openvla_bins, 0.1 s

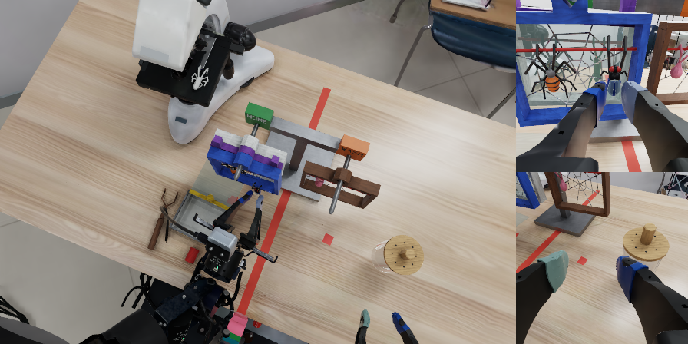R 194 230 610, -4 -86 50, 100 -3 2, 42. L -7 43 693, 45 -89 8, 88 43 -19, 14. Camera 820, 0 -26 -96

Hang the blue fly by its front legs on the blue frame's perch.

128 128 128 128 128 128 103 128 125 129 127 126 123 33
